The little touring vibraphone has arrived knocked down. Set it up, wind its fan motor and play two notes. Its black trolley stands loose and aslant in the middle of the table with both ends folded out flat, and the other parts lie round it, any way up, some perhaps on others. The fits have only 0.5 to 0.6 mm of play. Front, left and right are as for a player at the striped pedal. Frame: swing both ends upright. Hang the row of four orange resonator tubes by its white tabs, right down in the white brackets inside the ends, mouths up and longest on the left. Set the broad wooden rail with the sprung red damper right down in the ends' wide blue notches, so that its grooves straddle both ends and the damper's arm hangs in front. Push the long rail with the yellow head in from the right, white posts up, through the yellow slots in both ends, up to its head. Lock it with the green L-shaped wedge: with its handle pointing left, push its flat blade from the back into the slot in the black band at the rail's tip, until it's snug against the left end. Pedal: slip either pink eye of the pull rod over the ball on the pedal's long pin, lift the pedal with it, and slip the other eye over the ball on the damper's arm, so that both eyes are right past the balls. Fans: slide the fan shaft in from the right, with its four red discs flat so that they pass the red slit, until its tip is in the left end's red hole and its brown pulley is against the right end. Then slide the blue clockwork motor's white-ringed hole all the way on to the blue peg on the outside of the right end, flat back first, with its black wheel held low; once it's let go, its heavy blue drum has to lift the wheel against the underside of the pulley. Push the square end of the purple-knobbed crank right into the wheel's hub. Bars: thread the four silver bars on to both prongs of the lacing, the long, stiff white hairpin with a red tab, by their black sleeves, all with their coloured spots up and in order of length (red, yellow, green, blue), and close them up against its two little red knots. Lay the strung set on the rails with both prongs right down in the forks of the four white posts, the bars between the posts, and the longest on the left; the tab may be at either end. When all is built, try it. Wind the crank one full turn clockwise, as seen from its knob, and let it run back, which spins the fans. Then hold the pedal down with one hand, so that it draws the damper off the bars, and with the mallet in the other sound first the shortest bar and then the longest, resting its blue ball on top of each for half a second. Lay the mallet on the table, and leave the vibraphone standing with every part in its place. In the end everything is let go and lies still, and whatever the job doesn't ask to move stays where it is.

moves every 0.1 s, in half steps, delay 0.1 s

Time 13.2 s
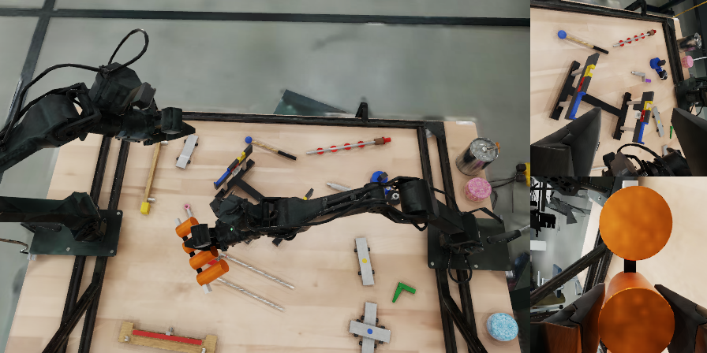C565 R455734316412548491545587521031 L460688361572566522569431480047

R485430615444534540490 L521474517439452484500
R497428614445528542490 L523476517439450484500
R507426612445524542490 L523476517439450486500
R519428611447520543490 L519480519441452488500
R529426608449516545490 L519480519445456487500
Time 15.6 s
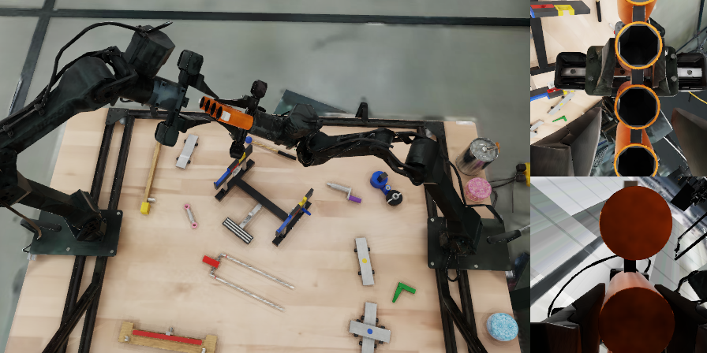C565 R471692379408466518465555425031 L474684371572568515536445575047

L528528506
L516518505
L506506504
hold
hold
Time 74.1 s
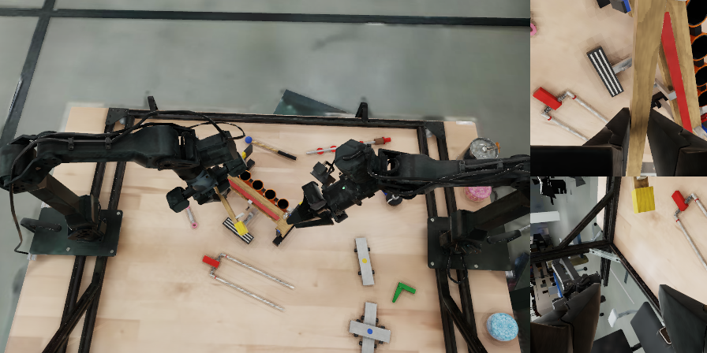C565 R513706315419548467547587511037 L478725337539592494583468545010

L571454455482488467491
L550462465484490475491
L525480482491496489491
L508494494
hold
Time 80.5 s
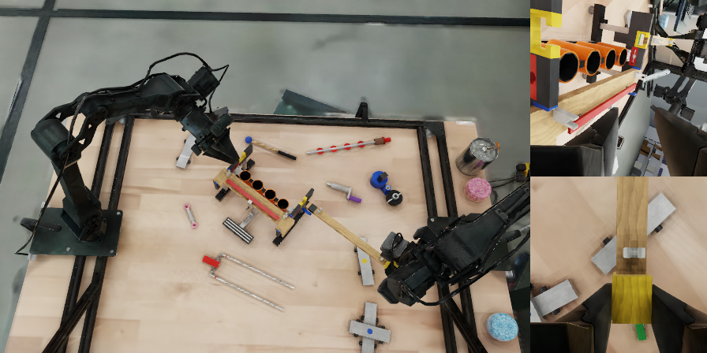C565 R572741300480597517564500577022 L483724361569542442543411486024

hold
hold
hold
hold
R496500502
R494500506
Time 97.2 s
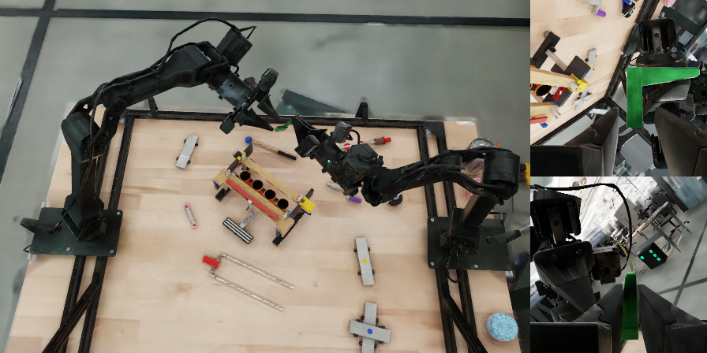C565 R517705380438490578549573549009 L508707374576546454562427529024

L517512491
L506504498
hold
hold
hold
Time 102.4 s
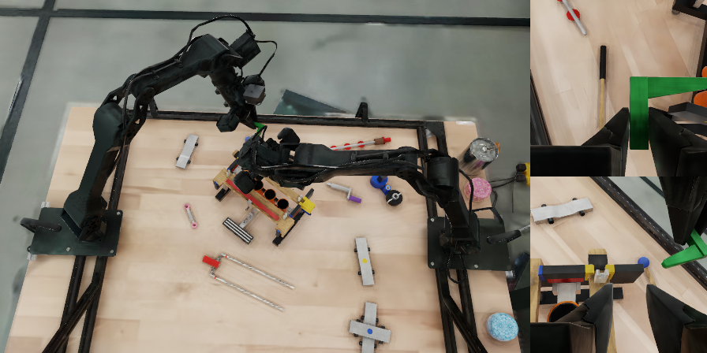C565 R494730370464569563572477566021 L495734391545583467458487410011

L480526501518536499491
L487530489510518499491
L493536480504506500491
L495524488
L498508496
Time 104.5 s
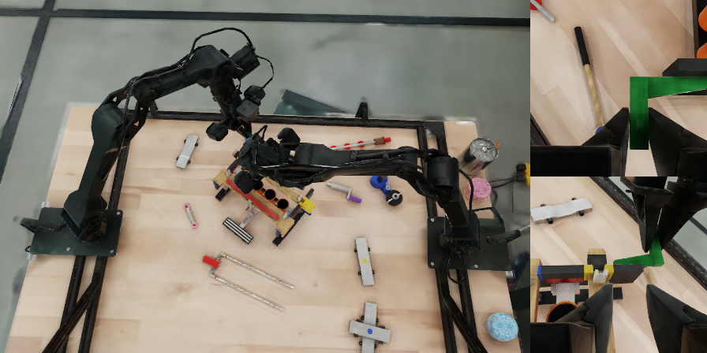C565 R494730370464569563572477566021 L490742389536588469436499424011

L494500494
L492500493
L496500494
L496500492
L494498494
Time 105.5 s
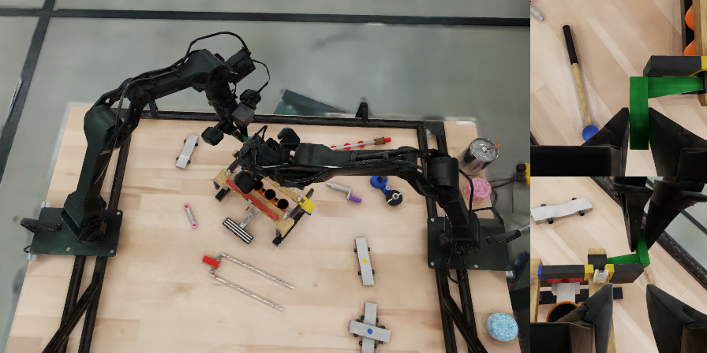C565 R494730370464569563572477566021 L488743386536588469436499424011

hold
L498500494
L493500488
L489500485500500502491
L489500485
L489500487
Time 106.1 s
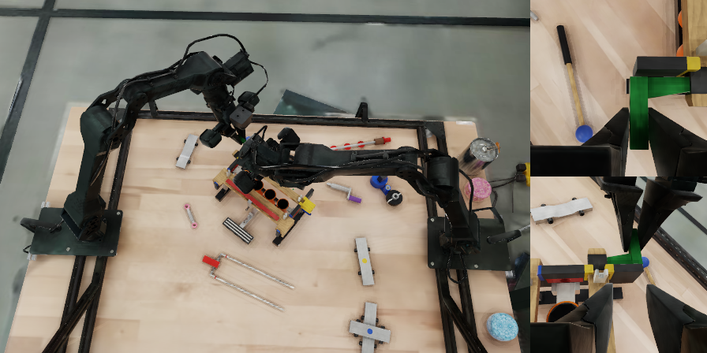C565 R494730370464569563572477566021 L486743384535588469436499424011

L489500487
L489500487502498500491
L489502487
L491502491
L496500496
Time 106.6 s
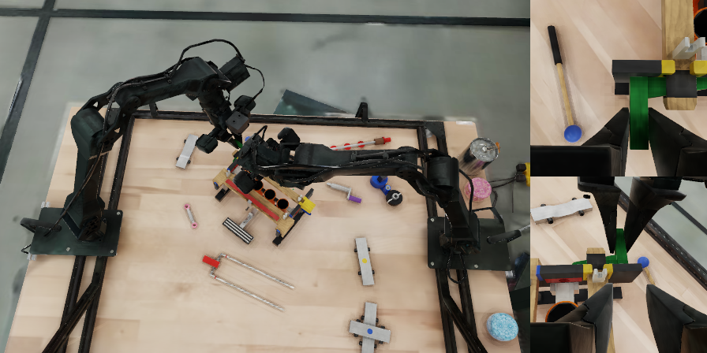C565 R494730370464569563572477566021 L484742381536589471436501423011

hold
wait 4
L500500500500500502514
L500500500500500502506
hold
hold
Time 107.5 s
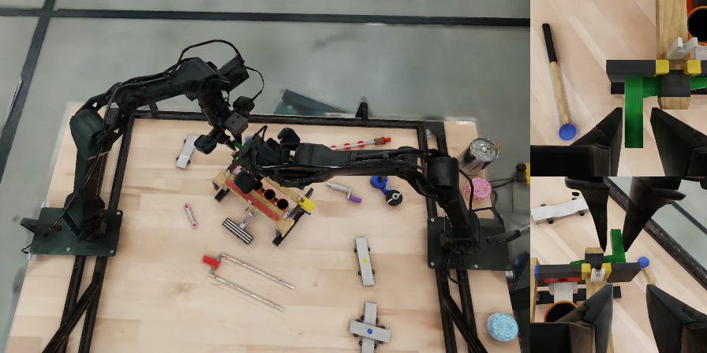C565 R494730370464569563572477566021 L483742381535589470436499423018

hold
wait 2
R517476489496498504500 L489472509
R535454478493494508500 L477446517500500498500
R556432464489490513500 L478436493506504502500
R571426457487488513500 L480442463513508509500
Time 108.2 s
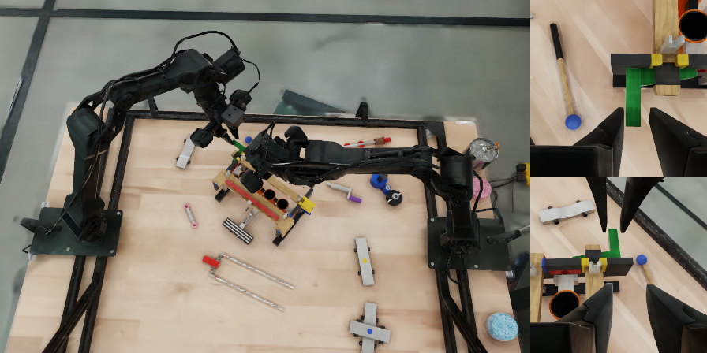C565 R498723367459569560571482569021 L481736382535589471436500423017

R585430451487486515500 L485460419523514517500
R591436448487484515500 L483472393529514520500
R597450446487484515500 L474480381535516518500
R599458444487484515500 L463480386539514514500
R603472441487484515500 L458518402537516522500
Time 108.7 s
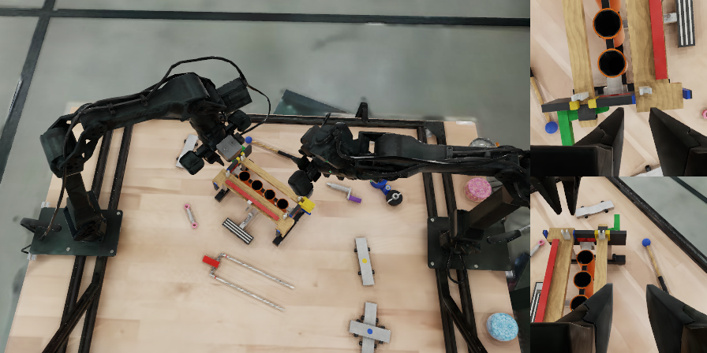C565 R520707355444569546563500578021 L476727360520597489427508433017

R604480439487482515500 L459556414534516532500
R606496437487482517500 L452588431533516540500
R606506435487480517500 L450598441535516542500
R598522438487480515500 L443594454541520540500
R591530442487480515500 L439584458544524535500
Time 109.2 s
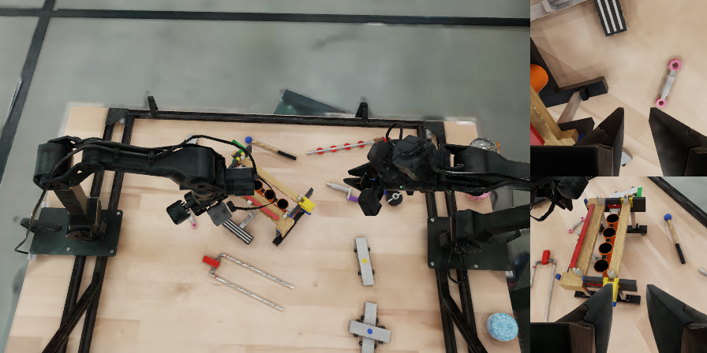C565 R546704339429564528549517585021 L463743341491598519415503447017

R567534454491484513500 L448560469538522526500
R550528465493488510500 L461542480531520518500
R525516482496494506500 L480518493517510509500
R508504494 L492506499506504504500
hold
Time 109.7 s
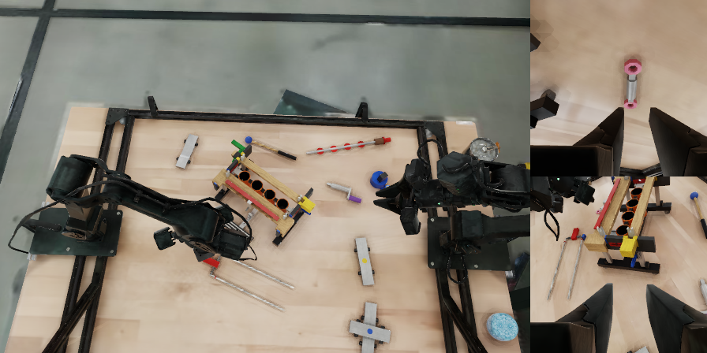C565 R560710330421559516538527589021 L454754335480587545408499461017

hold
hold
L495520512502500498508
L492544525502500498508
L490550529502498498505
L492542525
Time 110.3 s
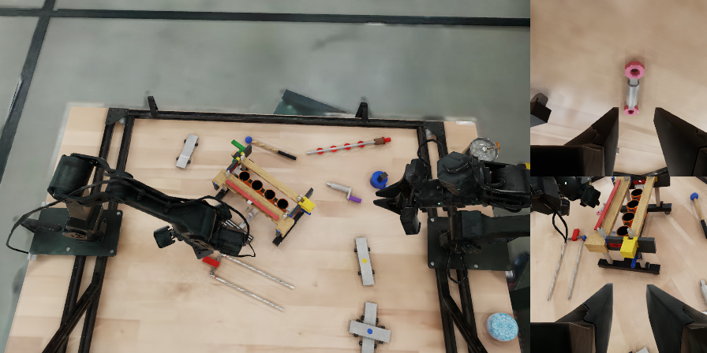C565 R560709330420558516538527589021 L452759338481587546408501460023

L491536521
L491536519
L495522512
L496508504
hold
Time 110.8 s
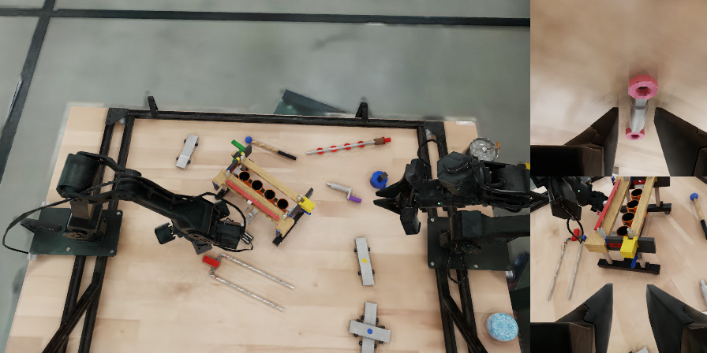C565 R560709330421558516538527589021 L451767342481587546408501460024

hold
L498500500502500500477
L500500500502500500477
L500500500500500500488
L500500500500500500492
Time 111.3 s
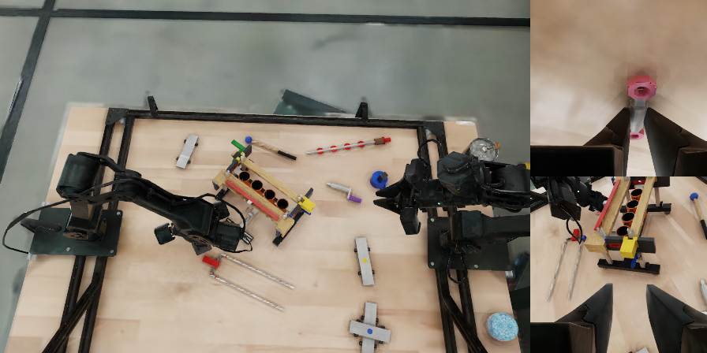C565 R560709330421558516538527589021 L451767342482587546408502460009

L500500500500500500492
L500500500500500498492
L500472502
L500446500
L500436500
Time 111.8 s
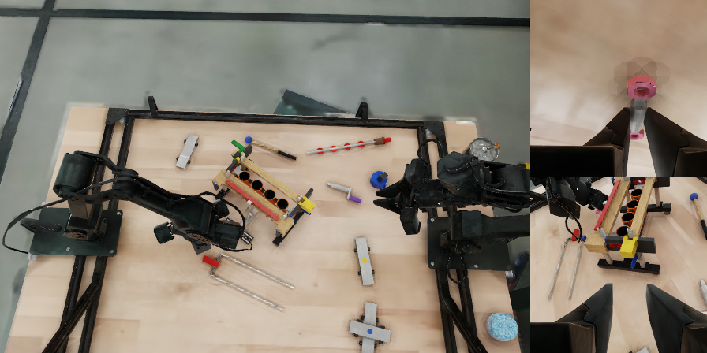C565 R560709330421558516538527589021 L451764342482587546408502460009

L498440500
L498466500
L500488500
hold
hold
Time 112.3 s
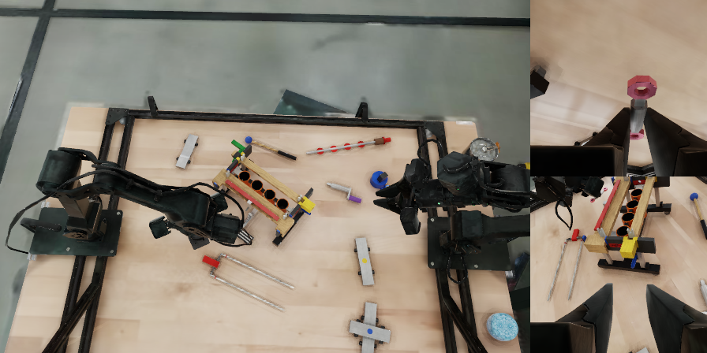C565 R560709330421558516538527589021 L451755342482587546408502460009

hold
hold
R490524471496486494500 L516502499505488484492
R480546443491474491500 L530504500514478467492
R460560430493472484500 L546504497517466449492
R444564431499476480500 L552502497518462439492
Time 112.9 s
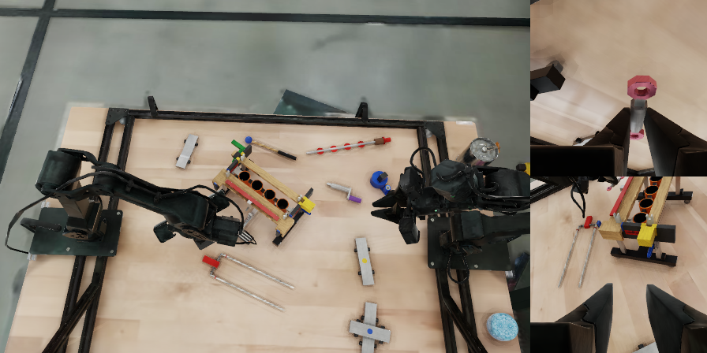C565 R557714323421562506529528591021 L454755342490586550414517452009

R410554464511498485500 L556498494514458433492
R383542493521520491500 L554496493510458431492
R374542498528530498500 L551490489506460430492
R381554487528528500500 L547486487502460430492
R394570473528524504500 L543486485498462430492
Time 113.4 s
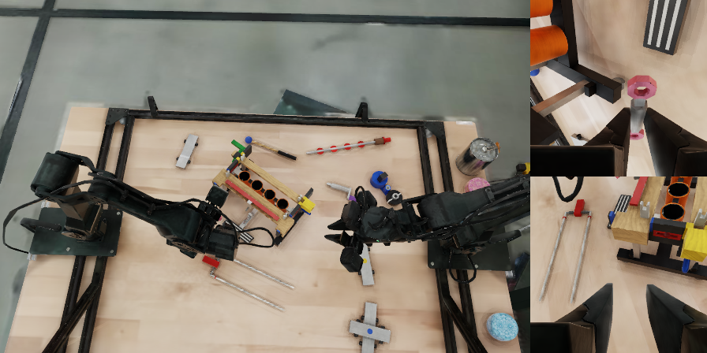C565 R532729316430569520538511592021 L467755340518578560459562433009

R403576462529524508500 L541484485496462430492
R421590455531526512500 L537486486492462430492
R433596452533526518500 L533492484488462431492
R440566498534538526500 L529494482486464431492
R441530542532550534500 L525492480484466431492
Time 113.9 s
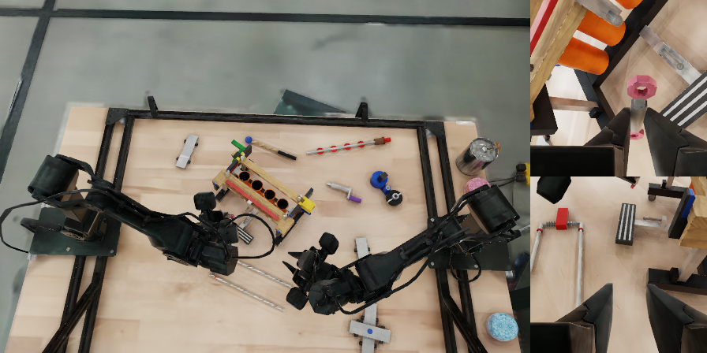C565 R513749308432555549555493583021 L476752337539565566517565426009

R459510555526546532500 L521490481479468429492
R476510540520536525500 L519490481477468429492
R489506519509518511500 L515490481478472433492
R496502506502506504500 L513488481478474437492
L509498489481482453492
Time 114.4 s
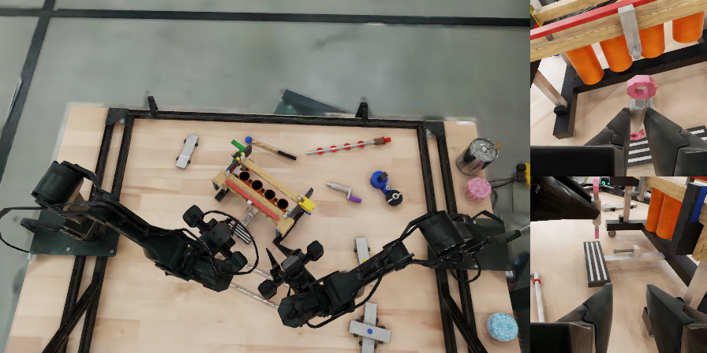C565 R503754317444527578580493560021 L482749332555546570570521431009

L510508497486488467492
L513522509495494484492
L515532515498498494492
L509522511
L502508504
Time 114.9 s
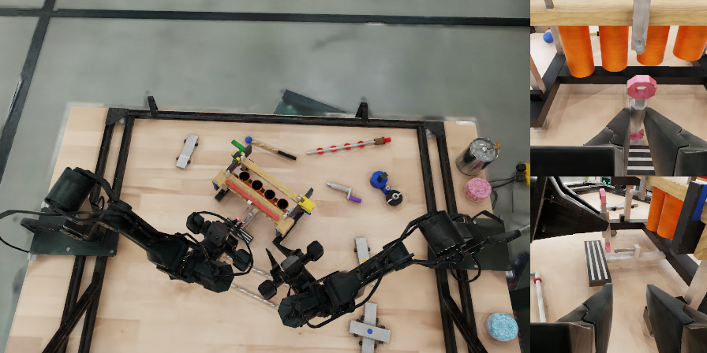C565 R503754317444528578580493560021 L485753332558540571577500436009

hold
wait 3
L502502500
L506502500500498498492
L506502506
L506500508
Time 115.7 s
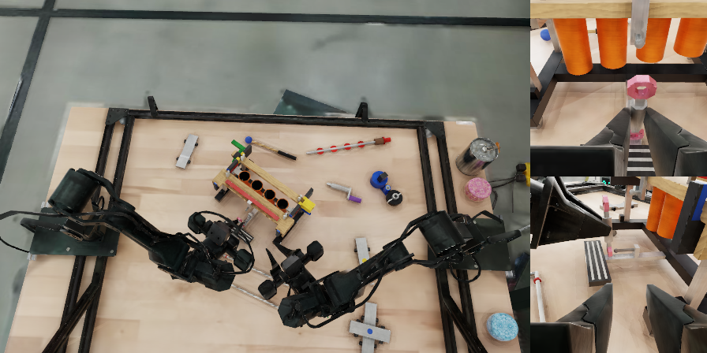C565 R503754317444528578580492560021 L485754333558540571577500437009

L506500508
L508502505
L507500510
L508500507
L506500506
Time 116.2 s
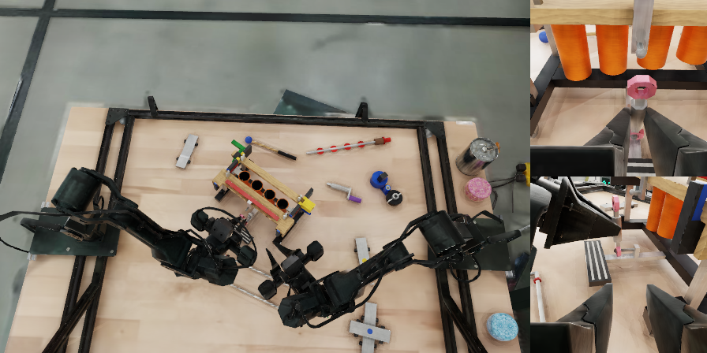C565 R503754317444527578580492560021 L487754335558540571578499437009

L506498506
L504494506
L504494506
L502492504
L502488502
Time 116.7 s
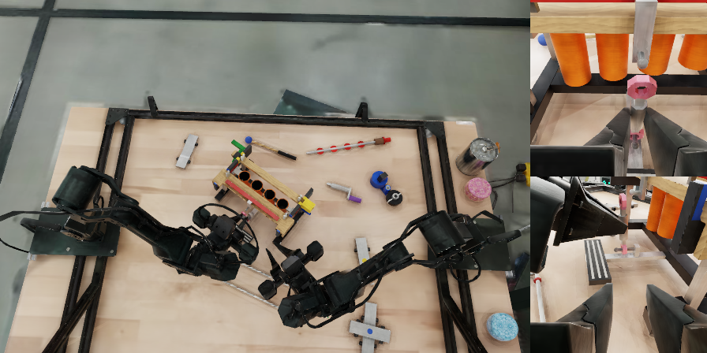C565 R503754317444527578580492560021 L488753336558540571578500437009

L502488500
L502490500
L500494500
hold
hold
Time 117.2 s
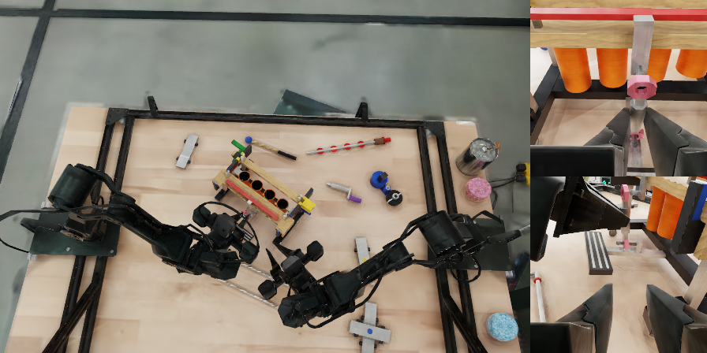C565 R503754317444527578580492560021 L488751336558540571578499437009

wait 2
L502500500
L502500502498500502492
L502500504496500504492
L504500504494502506492
L506498504492502504492
L506500504492500504492
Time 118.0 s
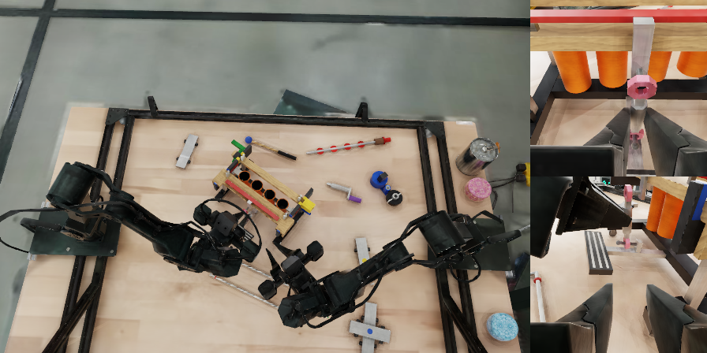C565 R503754317444527578580492560021 L489751337557543570577500436009

L504500506492500504492
L504500504492500506492
L504502504492500506492
L504500504494500506492
hold
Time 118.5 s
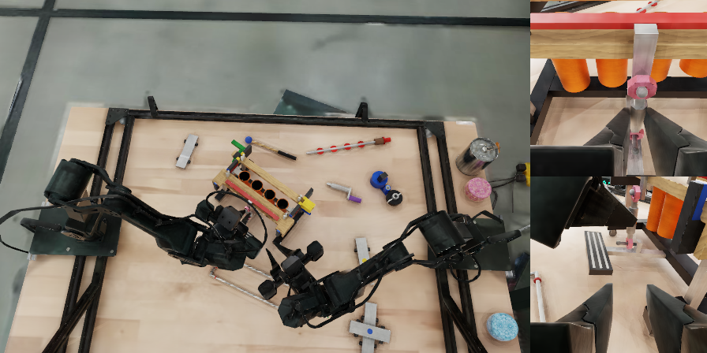C565 R503754317444527578580492560021 L490752338555550567577500437009

hold
hold
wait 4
R500500500500500500507 L500500500498500500514
R500500500500500502507 L500500500500500500506
hold
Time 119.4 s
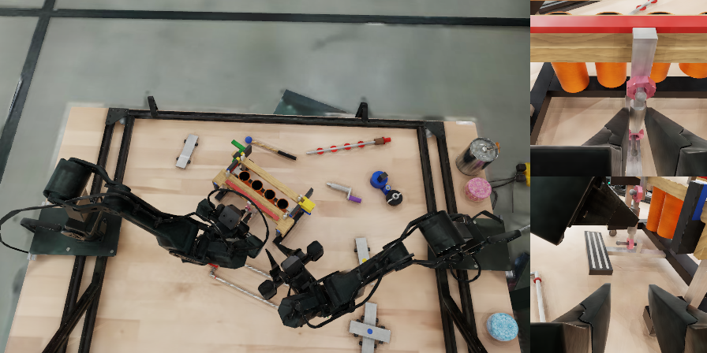C565 R503754317444527578580493560025 L490751338554552566577500436014

hold
hold
hold
hold
L485488481
L470474464
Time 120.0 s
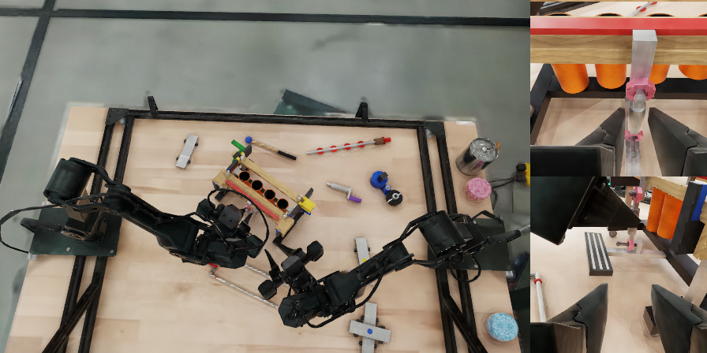C565 R503754317443527578580493560027 L490751338554551566577500437015

L461458454494506502500
L461448456488510503500
R475474492498496502500 L455430461472526506500
R453446485494492504500 L450414467458538507500
R433414480491490509500 L442414466456548503500
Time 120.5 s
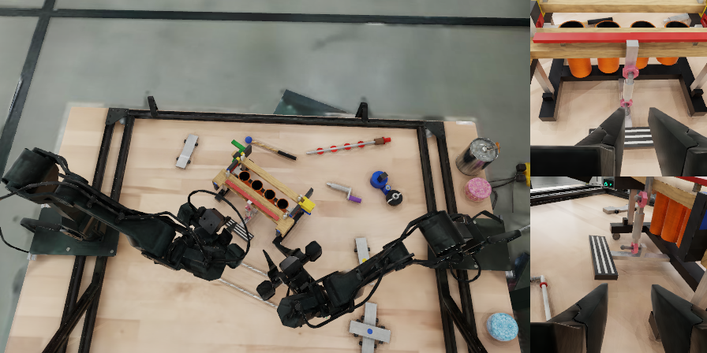C565 R500751316442527577579494561027 L480737327560561552569493428015

R429396478491488513500 L431414462460550499500
R431384482493486514500 L421424459468554494500
R437380486495486514500 L417426459471554488500
R447374487497486514500 L417438461477550485500
R455372489497486514500 L420448463481546485500
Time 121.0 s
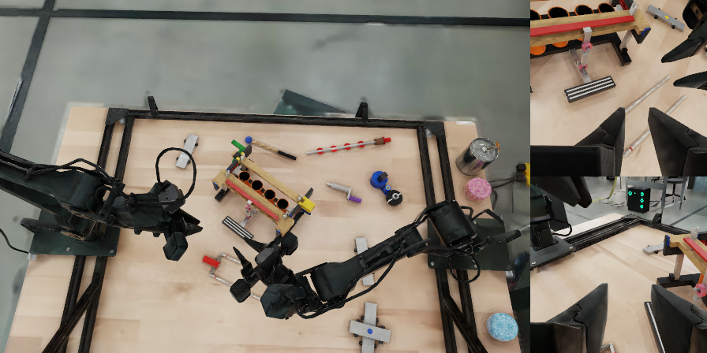C565 R483725311431525568572506570027 L462717318574567501533465412015

R464368494499486516500 L434462470485536485500
R470368498501486516500 L446472477489528487500
R480368499501488516500 L471486490496512492500
R486366499501488516500 L490496497
R494364502503488516500
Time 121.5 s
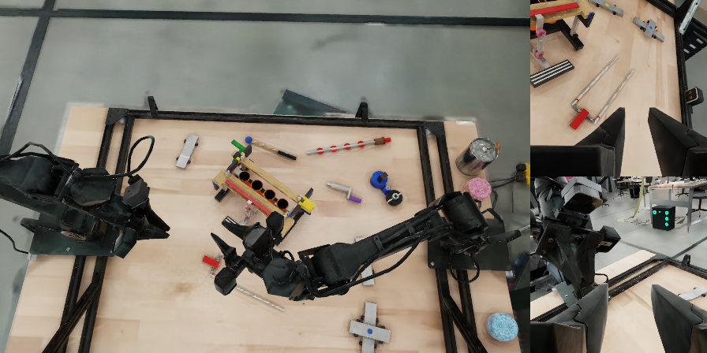C565 R475693310421516560562515577027 L449709312578558476507454411015

R500364506505488516500
R511366513507490516500
R517368517509490515500
R516414565520500497500
R513460609531508478500
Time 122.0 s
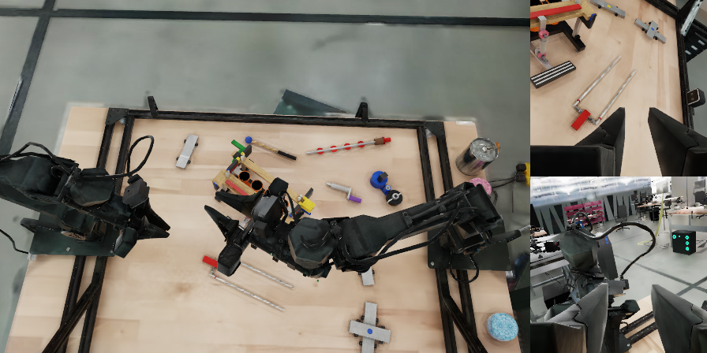C565 R476660313415502553553517583027 L449709313578558477508454411015

R514490633536514468500
R520494629534512466500
R532492626532512466500
R536496626530512464500
R544496623530510462500
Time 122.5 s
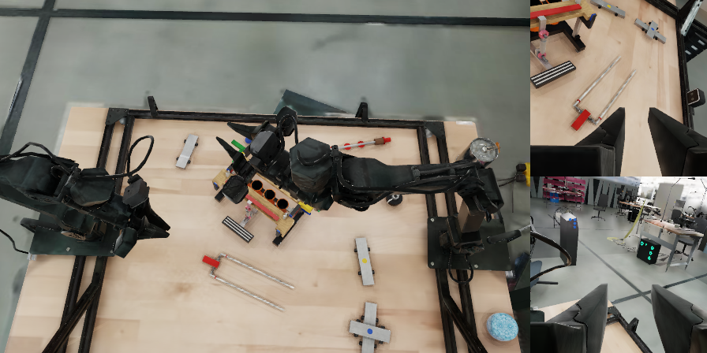C565 R481657345422509563560479577027 L449709313578558477508454411015

R550498621528510462500
R560498618526510462500
R565500616526508460500
R573502610523508458500
R579500605521508459500
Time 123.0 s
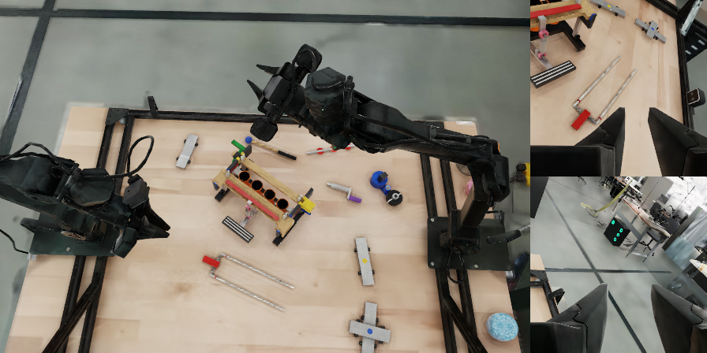C565 R496657376432518571552443564027 L449709313578558477508454411015

R586500599521508459500
R592500596519506459500
R600502588517504459500
R603502584515504459500
R609506575513504457500
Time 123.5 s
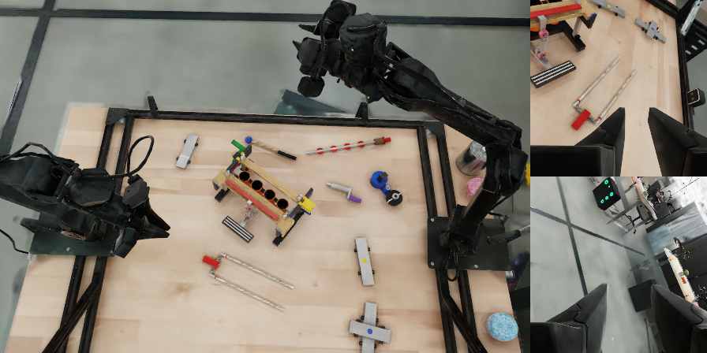C565 R519658401444528578529419550027 L449709313578558477508454411015

R613506569511504457500
R618506559509502457500
R622506552507502457500
R625506542507500457500
R626506534505500458500
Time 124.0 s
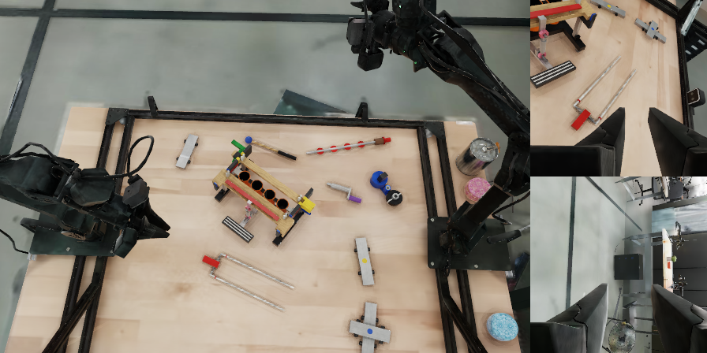C565 R549659416458540582498410543027 L449709313578558477508454411015

R630512524501498458500
R629518516499498458500
R585564517484498471500
R539608522471500486500
R517634519464502494500
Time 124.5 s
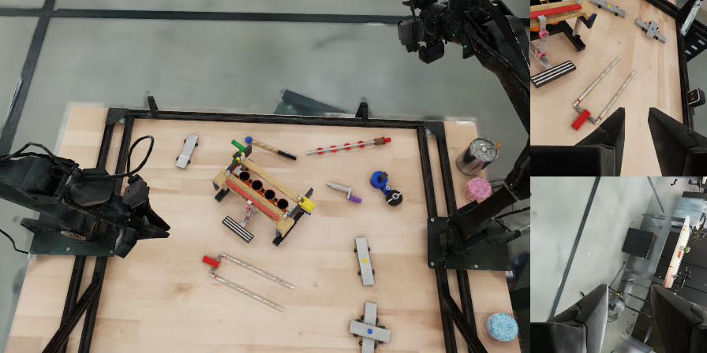C565 R576667422471555579470417547027 L449709313578558477508454411015

R517636513464502496500
R520632503464504496500
R522632497462504498500
R525632484462506498500
R529632478462506500500
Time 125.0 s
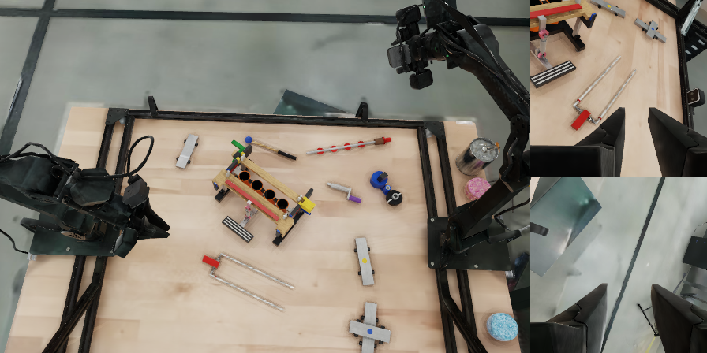C565 R582701423475578557470438572027 L449709313578558477508454411015

R530628468460508501500
R532624462460508501500
R533620450460510503500
R533620444458510503500
R532610436458512505500
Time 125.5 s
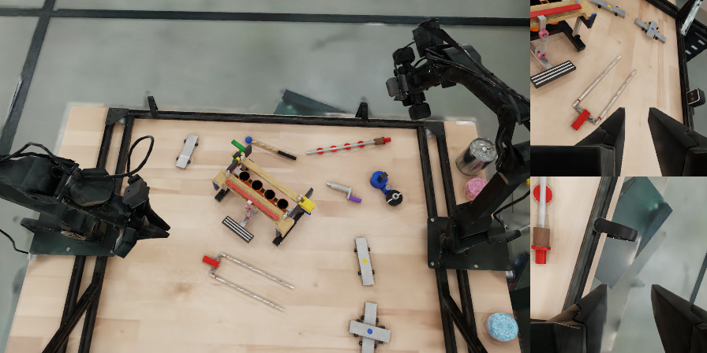C565 R590732413478593529476466591027 L449709313578558477508454411015

R532600432462512504500
R522576440470510504500
R517556453476506502500
R508526475488502501500
R501508492
